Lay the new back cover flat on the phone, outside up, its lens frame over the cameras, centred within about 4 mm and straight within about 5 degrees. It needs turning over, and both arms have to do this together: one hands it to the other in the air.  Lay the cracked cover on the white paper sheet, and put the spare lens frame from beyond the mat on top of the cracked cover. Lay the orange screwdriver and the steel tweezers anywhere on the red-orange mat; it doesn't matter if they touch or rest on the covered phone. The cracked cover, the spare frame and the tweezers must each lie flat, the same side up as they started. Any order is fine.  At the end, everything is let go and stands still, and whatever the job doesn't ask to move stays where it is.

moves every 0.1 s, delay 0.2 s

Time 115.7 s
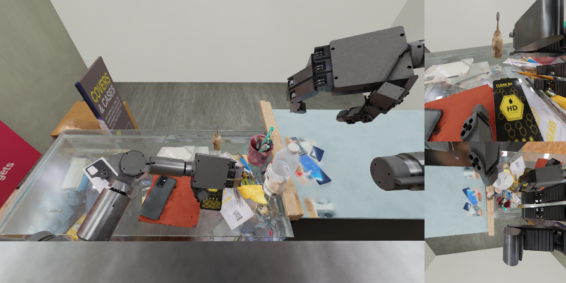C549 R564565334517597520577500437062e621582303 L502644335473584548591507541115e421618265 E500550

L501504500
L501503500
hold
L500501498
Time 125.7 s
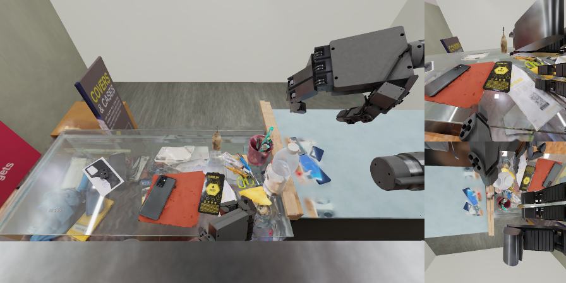C549 R564565334517597520577500437062e621582303 L506645299451568554574501567120e422619215 E500550

hold
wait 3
L499500501
hold
L499500503
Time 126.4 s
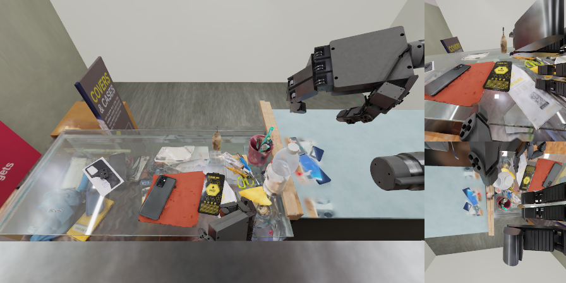C549 R564565334517597520577500437062e621582303 L506645298451568554575501567120e422618214 E500550

L497500506
L496500507
L496500508
L497499508
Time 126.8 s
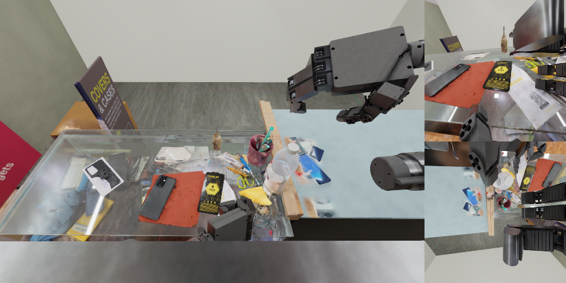C549 R564565334517597520577500437062e621582303 L506645299451569554574501567120e422619215 E500550

L497499507
L498500505
L499500504
L499500502
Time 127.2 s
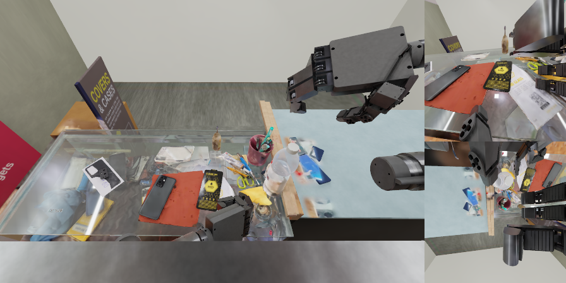C549 R564565334517597520577500437062e621582303 L505645302451569554574501567120e422619217 E500550

hold
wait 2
L500498500
L500496500
L500495504497499499500
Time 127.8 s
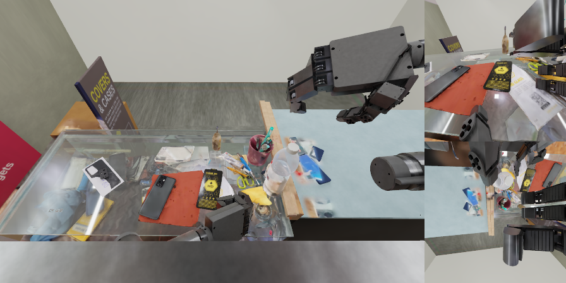C549 R564565334517597520577500437062e621582303 L504645303451569554574501567120e422620218 E500550

L501495508494498497500
L501496512492497495500
L502497516490496494500
L502500515492497494500
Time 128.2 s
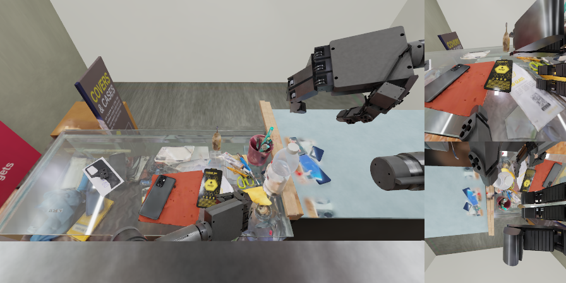C549 R564565334517597520577500437062e621582303 L504644305451573548573504568121e425619220 E500550

L501501513494498496500
L501501508496499498500
L501501504
L500501502
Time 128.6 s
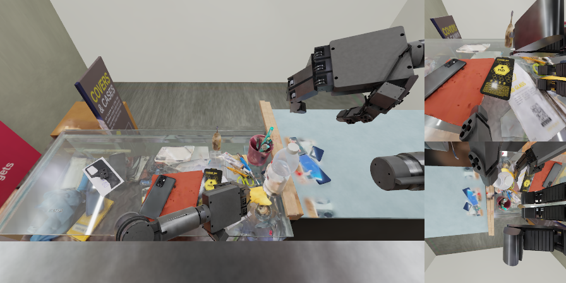C549 R564565334517597520577500437062e621582303 L505644311455581537570507571121e429619225 E500550

hold
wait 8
L501499500
L503499500
L504500501
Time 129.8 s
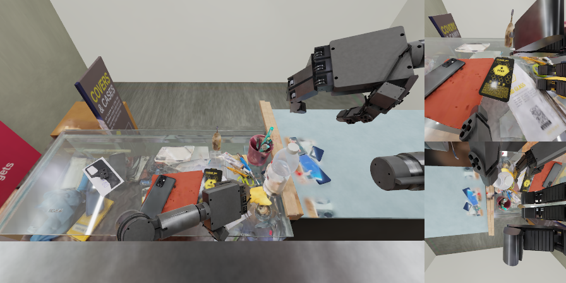C549 R564565334517597520577500437062e621582303 L505645311456582536571507571121e429619226 E500550

L504501501
L503502500
L502502500
hold
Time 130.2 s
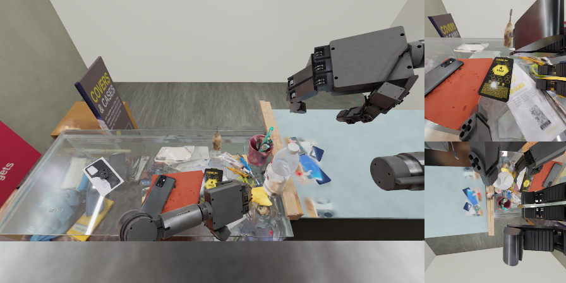C549 R564565334517597520577500437062e621582303 L506645312456582537571507571120e430619227 E500550

L500501500
L500501499
L501500498500502500500
L501500495500504500500
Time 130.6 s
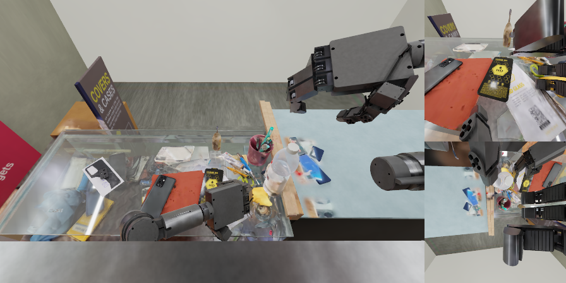C549 R564565334517597520577500437062e621582303 L507645312456582537571506571120e430619227 E500550

L501499493500505500500
L501499493500506500500
L501500493500506500500
L501500495500504500500
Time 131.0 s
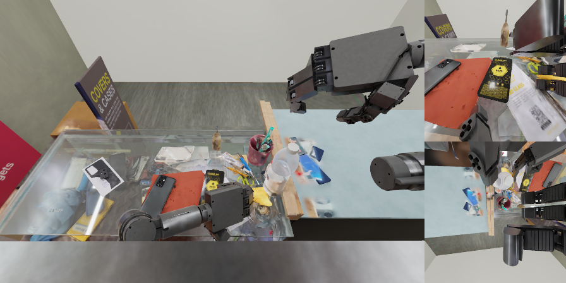C549 R564565334517597520577500437062e621582303 L507645310458582539575506566120e428620228 E500550

L501500497500503500500
hold
hold
hold
